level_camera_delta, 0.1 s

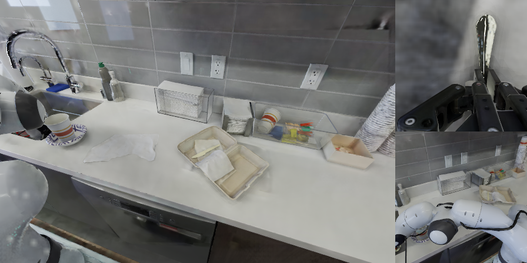R -812 660 709, 8 100 6, 0 -6 100, 11. Camera 682, 2 62 78, 100 -3 0

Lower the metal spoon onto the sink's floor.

R495505495500498500489
